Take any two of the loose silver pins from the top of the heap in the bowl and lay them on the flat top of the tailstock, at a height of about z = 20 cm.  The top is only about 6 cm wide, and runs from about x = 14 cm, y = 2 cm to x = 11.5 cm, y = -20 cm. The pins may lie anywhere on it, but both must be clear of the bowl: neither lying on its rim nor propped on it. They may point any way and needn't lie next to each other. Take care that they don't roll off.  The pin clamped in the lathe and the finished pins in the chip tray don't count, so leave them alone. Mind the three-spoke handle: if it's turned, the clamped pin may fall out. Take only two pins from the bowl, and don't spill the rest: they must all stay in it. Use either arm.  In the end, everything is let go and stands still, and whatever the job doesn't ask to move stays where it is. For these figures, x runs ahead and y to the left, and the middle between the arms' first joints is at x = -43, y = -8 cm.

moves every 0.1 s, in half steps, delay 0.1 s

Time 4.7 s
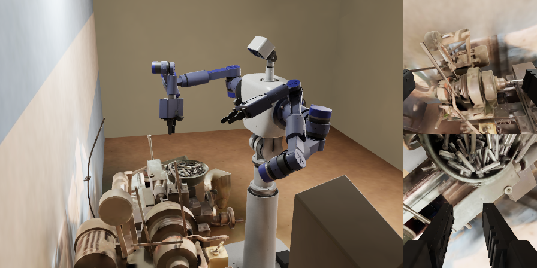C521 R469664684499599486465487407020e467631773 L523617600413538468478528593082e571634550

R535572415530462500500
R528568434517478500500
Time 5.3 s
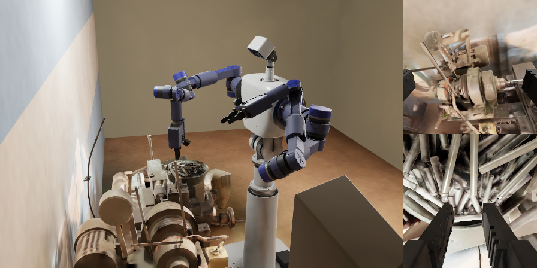C521 R475683668501600500484500401020e483629753 L523617600413538468478528593082e571634550

R505502498
R503498499
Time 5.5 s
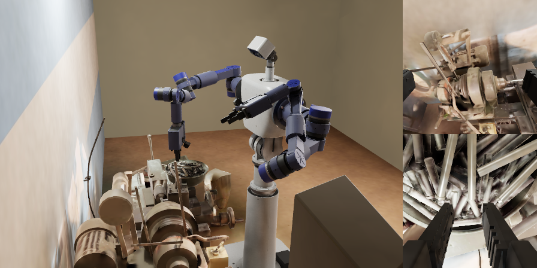C521 R475684668501600500484500401020e484630752 L523617600413538468478528593082e571634550

R503496499
R503496497
R503498497
R503496499
R503496499
R503496499
R503496499
R503496499
R501498498
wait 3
R504516495
R505530491
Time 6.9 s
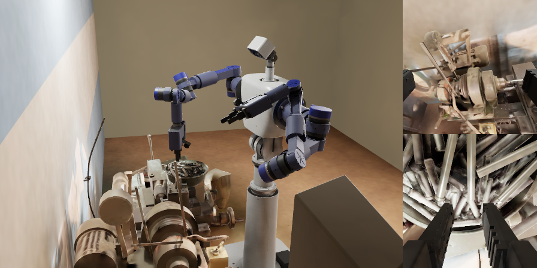C521 R476684667500600500484500401020e484630752 L523617600413538468478528593082e571634550

R504536495500498500500
R501534498
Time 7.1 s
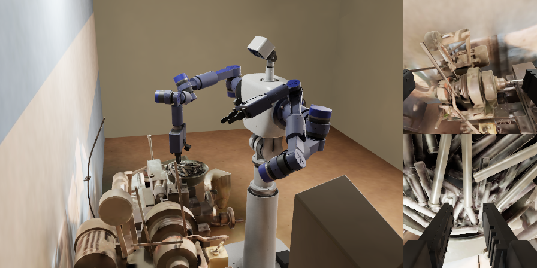C521 R476688667501600500484500401020e484632752 L523617600413538468478528593082e571634550

R500528500
R500524500
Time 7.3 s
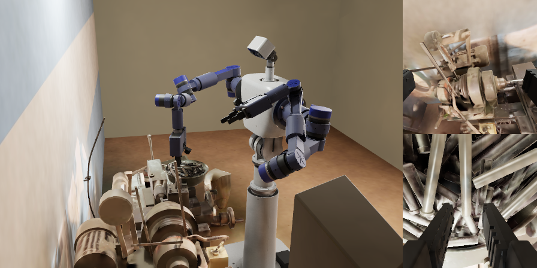C521 R476692666501600500485500401020e484634752 L523617600413538468478528593082e571634550

R500516500
R500510500
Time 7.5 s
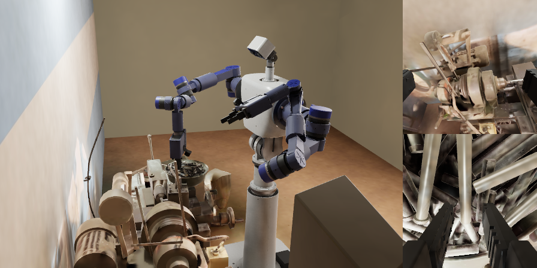C521 R476693667501600500485500401020e484635752 L523617600413538468478528593082e571634550

R500506500
hold
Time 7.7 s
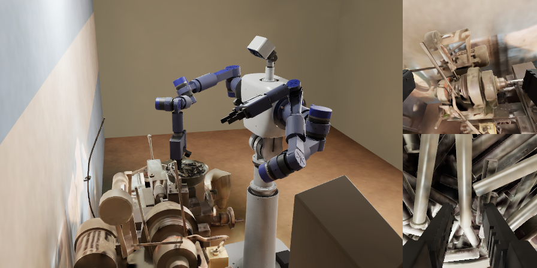C521 R476694667501600500485500401020e484635752 L523617600413538468478528593082e571634550

hold
hold
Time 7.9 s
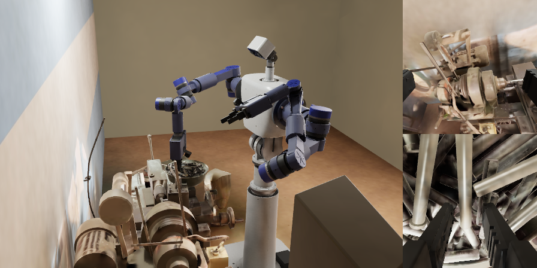C521 R476694667501600500485500401020e484636752 L523617600413538468478528593082e571634550

R500500500500500500480
R500500500500500500480
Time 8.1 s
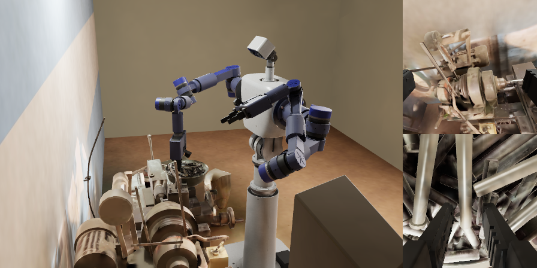C521 R476694667501600501484501401008e484636752 L523617600413538468478528593082e571634550

R501500498500498500492
R502498501500498500494
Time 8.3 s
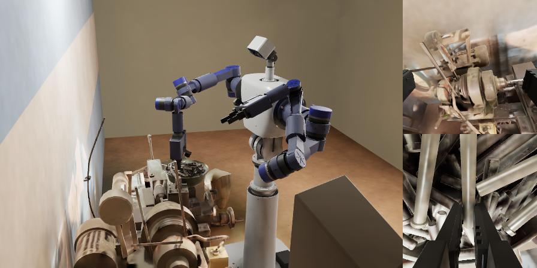C521 R476694667501600500485500401007e484636752 L523617600413538468478528593082e571634550

R500498500500500500494
R500498500500500500494
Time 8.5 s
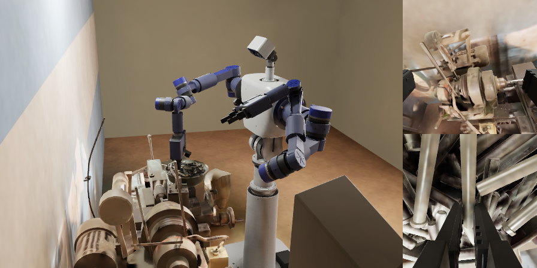C521 R476694667501600500485500401007e484635752 L523617600413538468478528593082e571634550

R502478501
R500456500
R490456511500504500494
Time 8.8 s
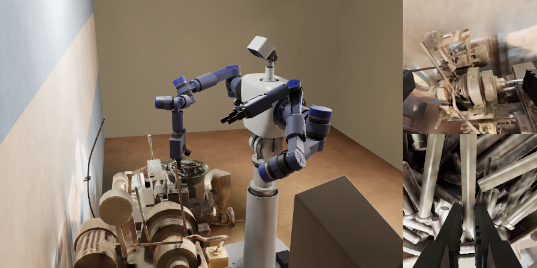C521 R476690667500600500485500401007e484634752 L523617600413538468478528593082e571634550

R479462524500506500494
R457480548500532500494
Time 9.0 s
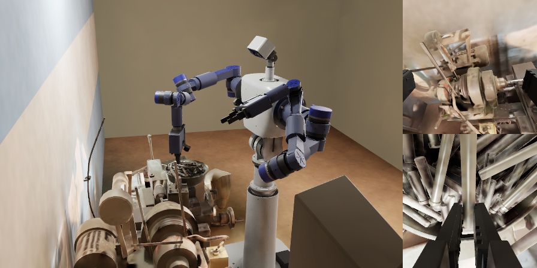C521 R474686669500600501483501401007e481632754 L523617600413538468478528593082e571634550

R439496567500558500494
R432502575500572500494
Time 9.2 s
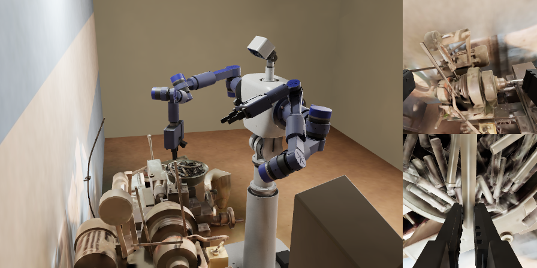C521 R468685676500600501462501408007e476634760 L523617600413538468478528593082e571634550

R427504578500584500494
R430504577500584500494
